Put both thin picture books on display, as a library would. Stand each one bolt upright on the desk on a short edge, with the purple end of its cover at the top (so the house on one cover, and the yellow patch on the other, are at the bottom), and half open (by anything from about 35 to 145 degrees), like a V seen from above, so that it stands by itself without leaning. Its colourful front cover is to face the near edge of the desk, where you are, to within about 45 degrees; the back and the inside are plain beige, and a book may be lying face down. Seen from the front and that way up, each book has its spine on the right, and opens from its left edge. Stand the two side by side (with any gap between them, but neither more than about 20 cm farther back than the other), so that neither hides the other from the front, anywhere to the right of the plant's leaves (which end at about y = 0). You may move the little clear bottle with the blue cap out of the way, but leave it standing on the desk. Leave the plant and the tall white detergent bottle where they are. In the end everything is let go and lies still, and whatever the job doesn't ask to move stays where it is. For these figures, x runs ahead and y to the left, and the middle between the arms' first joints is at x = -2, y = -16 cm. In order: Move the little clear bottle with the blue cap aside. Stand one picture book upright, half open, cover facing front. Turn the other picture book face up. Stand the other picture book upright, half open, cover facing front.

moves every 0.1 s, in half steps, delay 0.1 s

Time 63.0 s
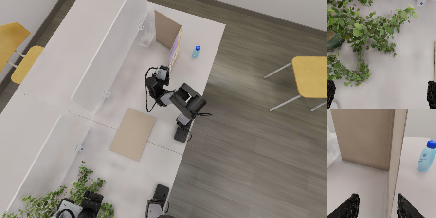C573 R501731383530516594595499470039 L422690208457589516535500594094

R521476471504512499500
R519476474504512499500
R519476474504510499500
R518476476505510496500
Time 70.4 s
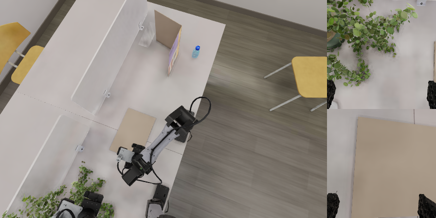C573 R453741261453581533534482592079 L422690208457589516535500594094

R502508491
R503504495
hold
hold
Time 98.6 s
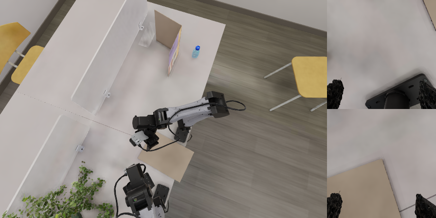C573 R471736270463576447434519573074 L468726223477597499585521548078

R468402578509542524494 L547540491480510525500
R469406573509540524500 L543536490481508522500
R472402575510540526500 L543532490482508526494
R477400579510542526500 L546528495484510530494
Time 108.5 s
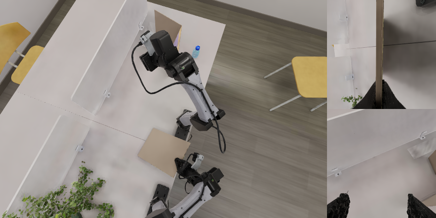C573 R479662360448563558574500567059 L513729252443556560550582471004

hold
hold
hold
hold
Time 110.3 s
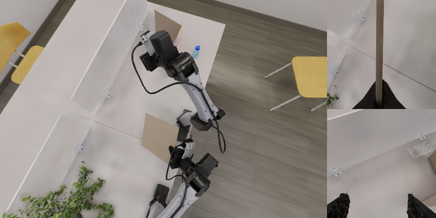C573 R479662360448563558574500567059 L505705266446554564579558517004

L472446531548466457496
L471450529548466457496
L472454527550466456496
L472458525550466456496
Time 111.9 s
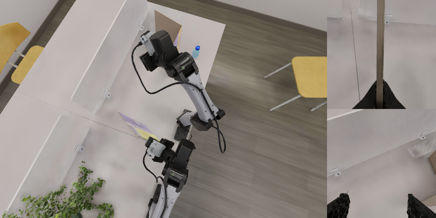C573 R479662360448563558574500567059 L483699274437551559552471581004

L476518509550472450496
L475522507552474450496
L477524507552476450496
L477526509552478450496
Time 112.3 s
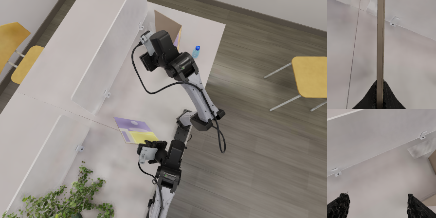C573 R479662360448563558574500567059 L476704272437553557531451581004

L479524512553478447496
L480526516555480447496
L482528518558482448496
L486528525560486449496
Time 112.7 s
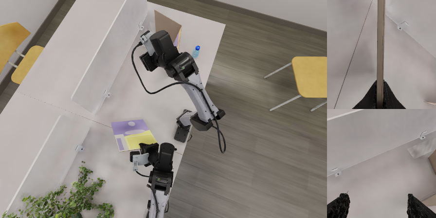C573 R479662360448563558574500567059 L469712269439556556507434575004

L489522532565490452496
L489526526553492462496
L487532514542496471496
L485536506532498480496
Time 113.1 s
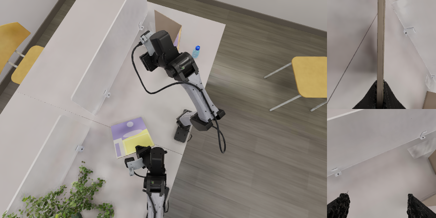C573 R479662360448563558574500567059 L464722267442558557486424564004

L490524507527500486496
L490522507522502489514
L490524507519502493500
L499530502519504494513
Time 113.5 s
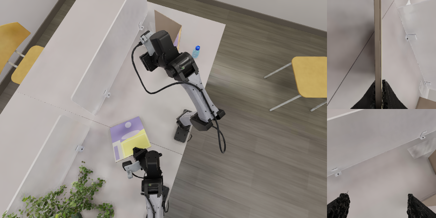C573 R479662360448563558574500567059 L461726265442557558479421557006

L514528504522510496500
L523530506528512496516
L526534509530512496515
L527548507524512495520
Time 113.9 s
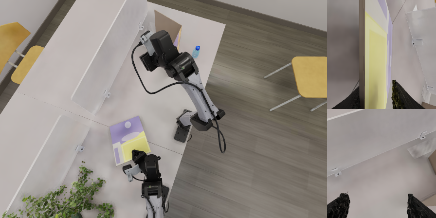C573 R479662360448563558574500567059 L459735261440556557477420555029

L529556508519512494513
L526542511519512494507
L523550506508510493511
L521556502500510492511
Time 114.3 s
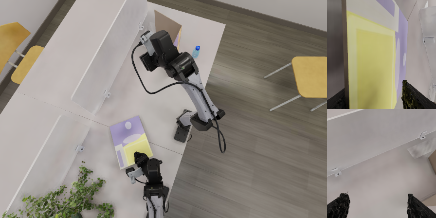C573 R479662360448563558574500567059 L461746258442557558478420556047

L521552502497510490506
L521556492488510489507
L519554488482508487507
L524544483479508483506
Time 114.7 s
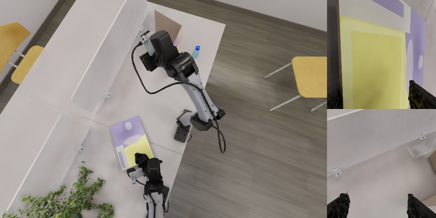C573 R479662360448563558574500567059 L461755255442562553476426562059

L527534478475508480500
L530518475475508478500
L534520465470508475500
L535518456468508474505
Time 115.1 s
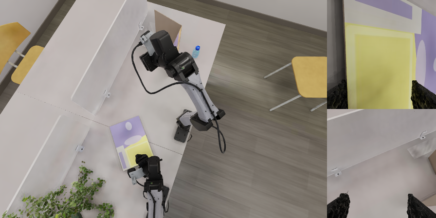C573 R479662360448563558574500567059 L462758252445571544474435571063

L537518454469508473505
L536518458474508476500
L532500480483506478500
L528480502494504479500
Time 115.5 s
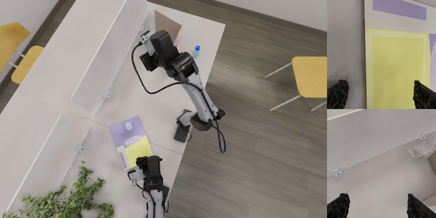C573 R479662360448563558574500567059 L464758247449579534470447580067

L524478512499504482500
L523494506499504484500
L521510494497504484500
L521514494498506486500
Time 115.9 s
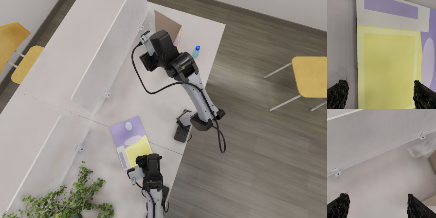C573 R479662360448563558574500567059 L465753249451581533469448580067

L520512498500506485500
L521510500501506487500
L517510501501504489500
L513508501502502491500
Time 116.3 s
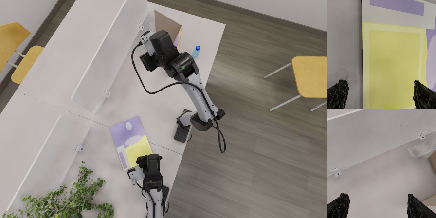C573 R479662360448563558574500567059 L466754248454582533468450581067

L508506500500502494500
L506504498
L501504498
L499504496
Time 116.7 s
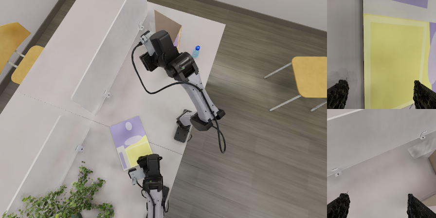C573 R479662360448563558574500567059 L468755249457584534467451581067

L499504496
L499504496
L499504496
L499504496
L499504496
L497502497
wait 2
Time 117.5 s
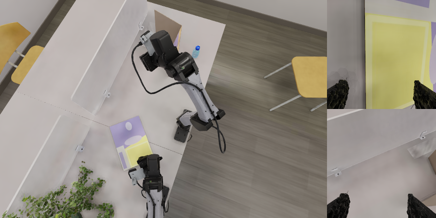C573 R479662360448563558574500567059 L468755248457584534467451581067

hold
L498486499
L499470498
L498458501496506501500
L498446509492512502500
L492446517485524504507
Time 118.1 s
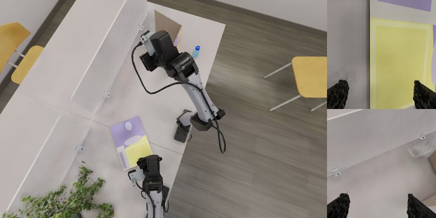C573 R479662360448563558574500567059 L468753247457585532467453582067

L492452517474536503507
L489464518467544501506
L489470520463548500500
L488476524465552500505
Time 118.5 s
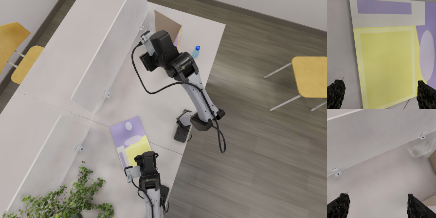C573 R479662360448563558574500567059 L465747249458586528475459588074

L487476527466554497500
L485478527467556495505
L484480530469558494500
L484482532471560494505
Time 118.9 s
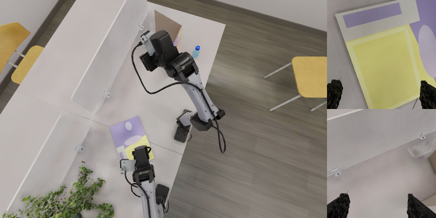C573 R479662360448563558574500567059 L461744252465591520496477597080

L484484532473560491500
L483482534474560491506
L483484534476560488500
L483484534478560488505
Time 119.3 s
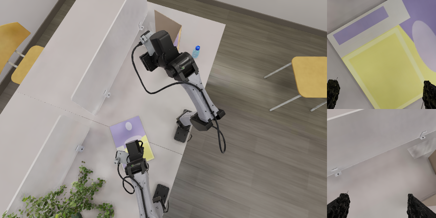C573 R479662360448563558574500567059 L457742255472595514518491598086

L483486534477560486500
L483486534479562485505
L483488534480562483500
L484488530484562482500
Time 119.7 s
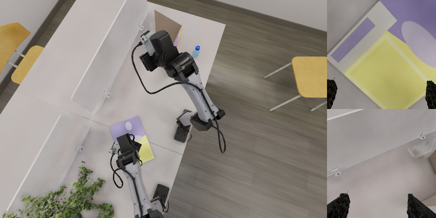C573 R479662360448563558574500567059 L452741260479597509541500591092

L484488530486562479500
L486488531488562479500
L487490533489562478500
L488490531491562477500
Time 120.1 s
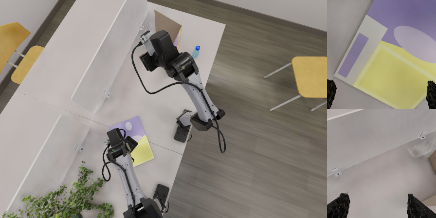C573 R479662360448563558574500567059 L447739264488599506563503578093

L487492529493562475500
L486490529495562474500
L488492531497560474500
L498494521500546477500
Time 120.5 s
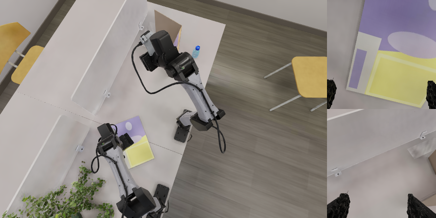C573 R479662360448563558574500567059 L441738268497600504580500559093

L503496518501536481500
L504494515501528483500
L498494521502522485500
L496496522502518487500
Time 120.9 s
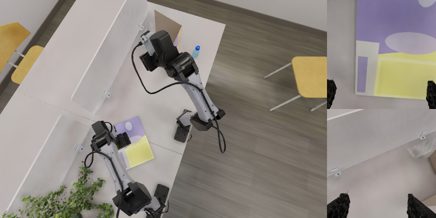C573 R479662360448563558574500567059 L439737271503600503588496547093

L497500520501516487500
L499498519501516487500
L500498521501516487500
L501500516501514487500
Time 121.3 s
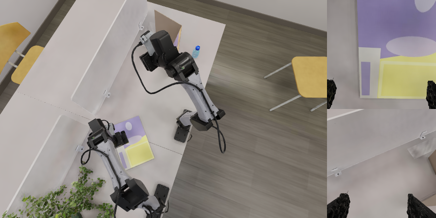C573 R479662360448563558574500567059 L437736273505600503591494542093

L505502511501510489500
L509502508501508489500
L511502509501506489500
L511502509502506491500
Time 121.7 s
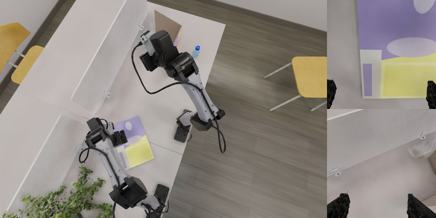C573 R479662360448563558574500567059 L436736273506600502592494540093

L509502510504506491500
L509502510504506491500
L507502510502504491500
L504502507501502496500
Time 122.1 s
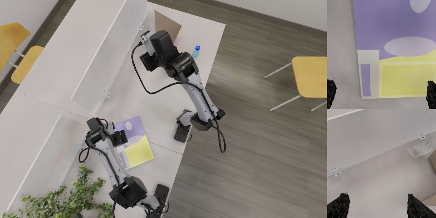C573 R479662360448563558574500567059 L437736274508600503592491538093

L503502503
hold
hold
hold
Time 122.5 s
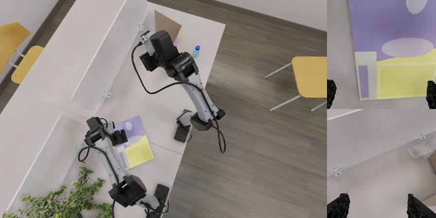C573 R479662360448563558574500567059 L437736275510599503592490538093

L501530496
L500560494
L500558494
L492562502505500503500
L484562511510500507500
